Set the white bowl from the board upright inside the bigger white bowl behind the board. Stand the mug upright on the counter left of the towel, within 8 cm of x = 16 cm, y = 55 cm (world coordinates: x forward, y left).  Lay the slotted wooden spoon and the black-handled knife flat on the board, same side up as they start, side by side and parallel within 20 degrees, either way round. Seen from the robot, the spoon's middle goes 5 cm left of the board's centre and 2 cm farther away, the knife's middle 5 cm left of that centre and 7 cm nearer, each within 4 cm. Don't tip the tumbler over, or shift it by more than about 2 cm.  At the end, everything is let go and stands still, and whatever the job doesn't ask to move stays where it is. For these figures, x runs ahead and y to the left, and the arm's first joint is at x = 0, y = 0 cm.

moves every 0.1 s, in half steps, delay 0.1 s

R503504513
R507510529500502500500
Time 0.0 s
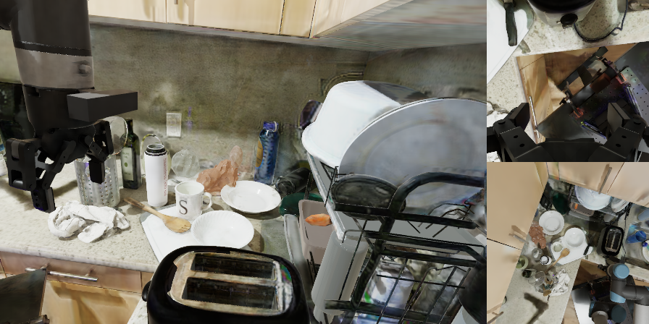C523 R445555328496600498480498402085

R514520559502504499494
R522528586502506499494
R531542625503510497487
R537550653505512497487
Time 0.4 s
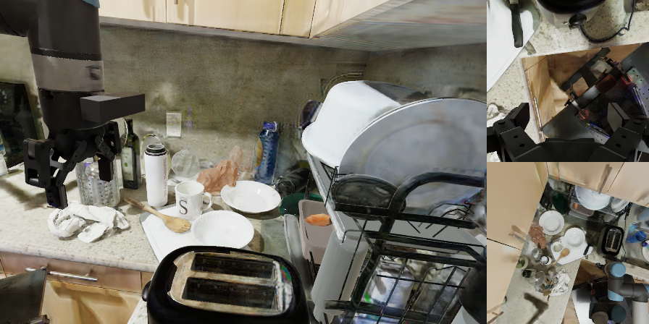C523 R447558336497600499478498403081

R543560677505514497485
R546564692505514497487
R546568701505514497485
R547570705505516497487
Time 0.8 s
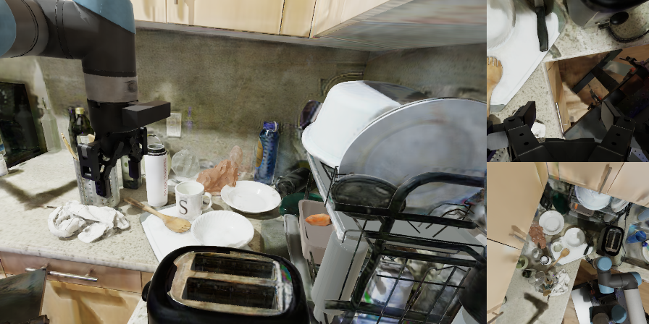C523 R452563354498600501473500404070

R546572707505516497486
R546574707505516497487
R545578704505514497487
R546582701505514497488
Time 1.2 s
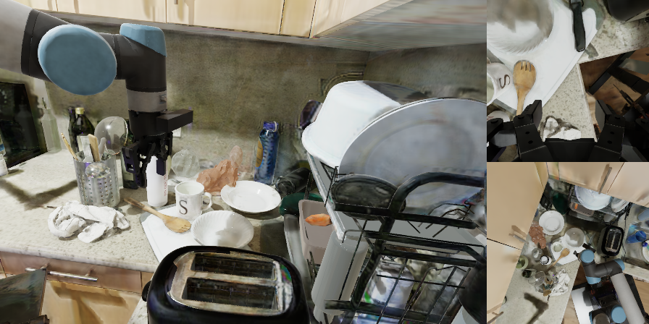C523 R459573381500600503466503406055

R541584685505512497489
R537584670505510497491
R530582639503508497493
R523578615502506499495
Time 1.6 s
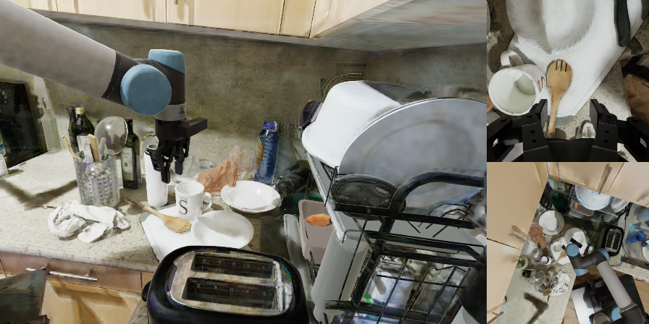C523 R464581401501600505462505408046

R517568582
R512558559
R508540535
R503526519
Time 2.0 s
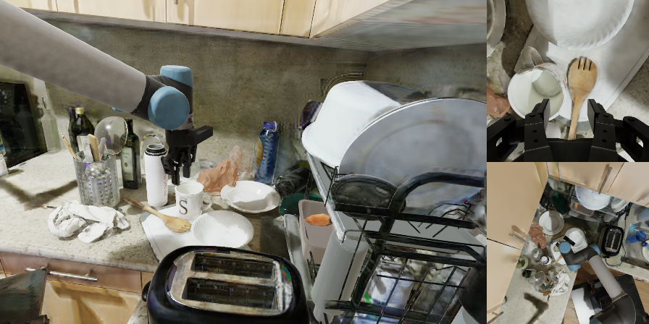C523 R466589412502600506460506409042

R502516511
R499510506
R500506502
R498504501
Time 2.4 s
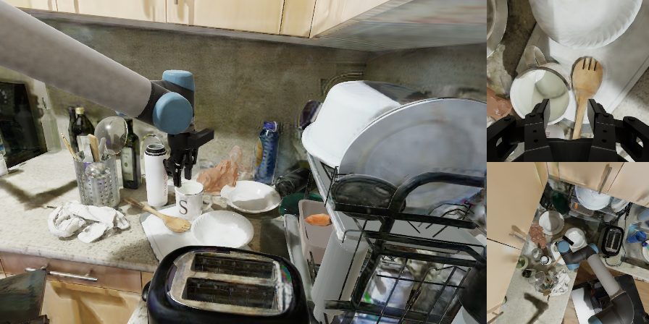C523 R467591414502600506460506409042

hold
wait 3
R498512500
R496526501
R493552502
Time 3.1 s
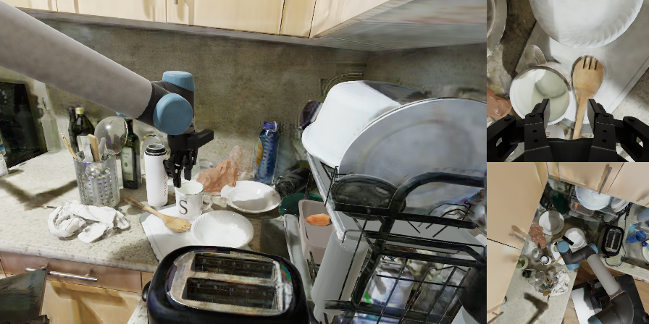C523 R467592414502600506460506409042

R489576503
R491588504
R491592504
R493580502
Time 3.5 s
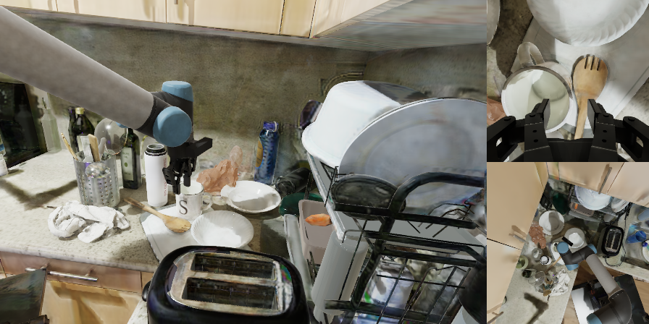C523 R466600415502600506460506409042

R496566501
R498546500
R499530498
R499518498498500500460
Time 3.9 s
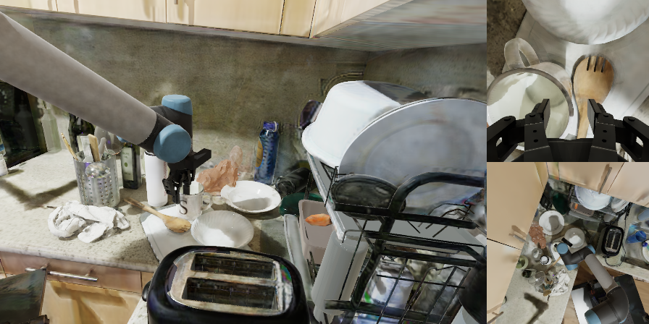C523 R466607415502600506460506409042

R499510498498500500460
R499506498498500500460
R499504498
R499504498500500500469
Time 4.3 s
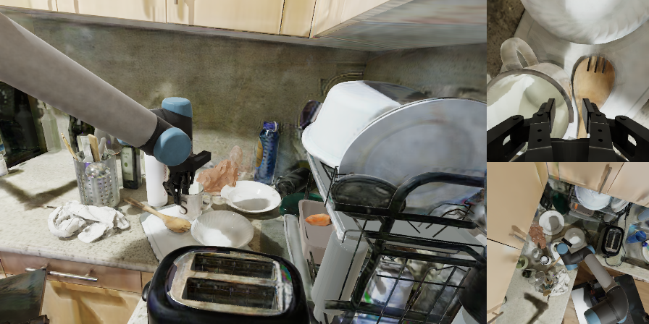C523 R466608415502600506460506409024

R499502498500500500483
R499502498500500500491
R499502498500500502491
R499502498500500502491
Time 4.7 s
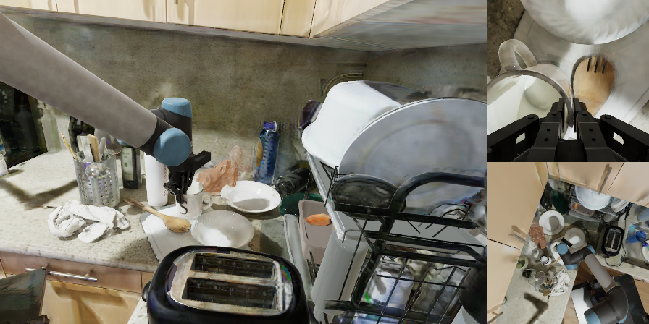C523 R466609415503600506460506409009

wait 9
R499486498
R499470498
R495432495
R493396494
R467372465500496498491
R441360438502492499491
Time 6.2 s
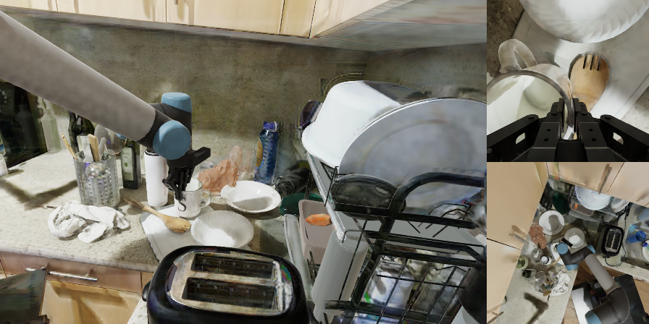C523 R464602414501600504460505408009

R407384401502488499491
R381416372502484499491
R358446356502482499491
R343468350502480499491
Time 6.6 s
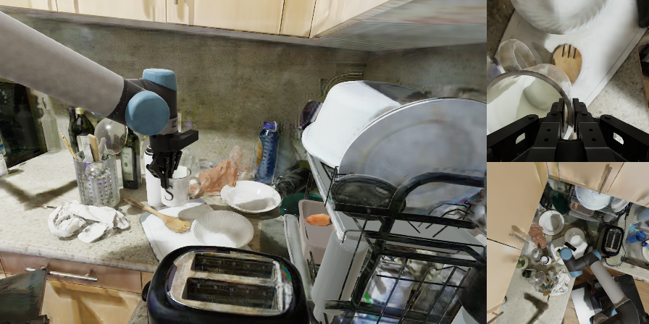C523 R455590404502600505464505407009

R329480355502478500491
R319486363502478500491
R308490377502478500491
R301492388502476500491
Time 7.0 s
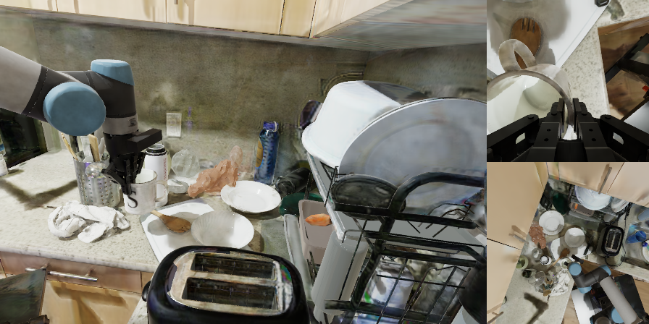C523 R435587387501600505472505404009

R291494402500476498491
R287494413500476498491
R281498434500476498491
R277500452502476500491
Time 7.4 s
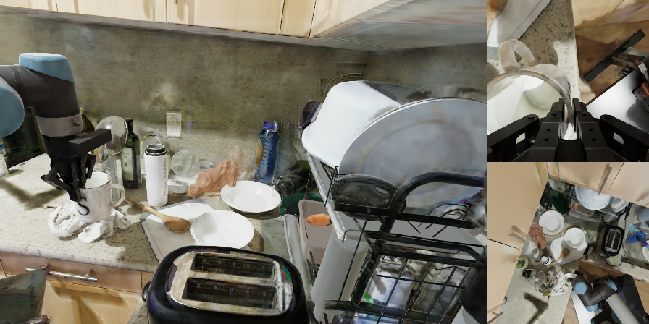C523 R407587373501600505483505402009

R277504485502476500491
R277506511502476500491
R288510551502476500491
R298514585502478500491
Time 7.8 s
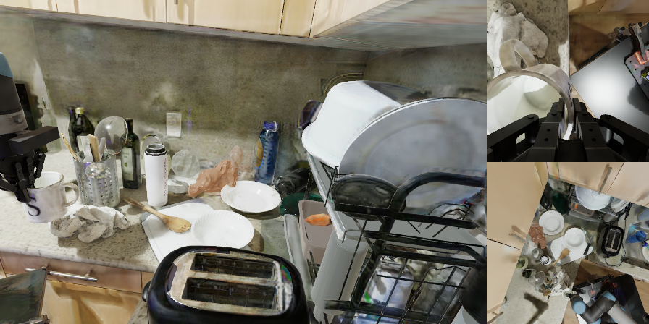C523 R380588372500600505493505400009

R316518620502478500491
R332520648502480499491
R346522666502482499491
R355524679502482499491
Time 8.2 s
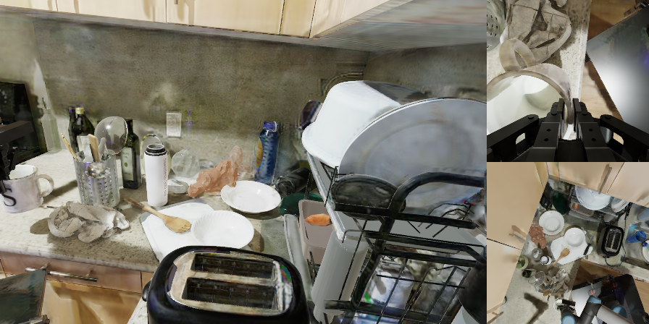C523 R358591386500600505502505400009

R369534672502484500491
R382540665502486500491
R406554631502490500491
R427566604502492500491
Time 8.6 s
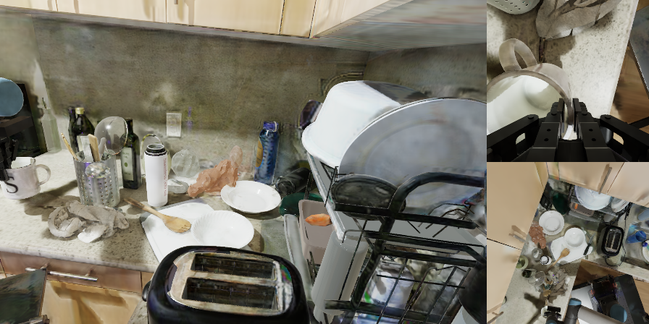C523 R345594404499600505508505400009

R452564569
R473556545
R485538527
R494522517
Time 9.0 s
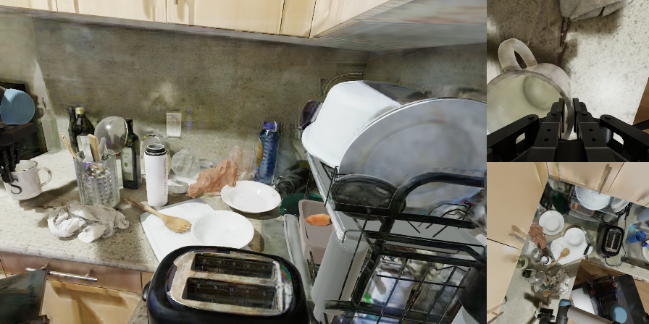C523 R338603413499600505510505401009

R497508512
R498500508
R499496506
R499494506
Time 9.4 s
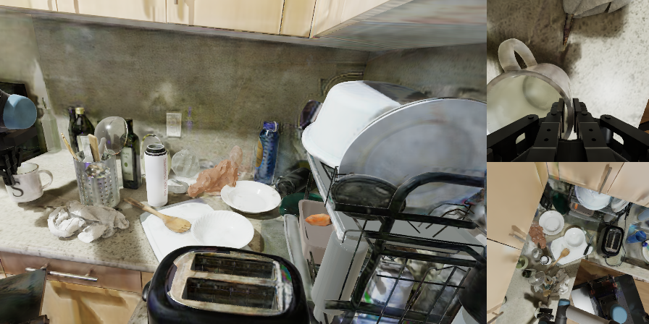C523 R338605414499600505511505401009

R499494504
R499496504
R500496502
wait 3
R500514500
R500528500
R500538500
R500546498
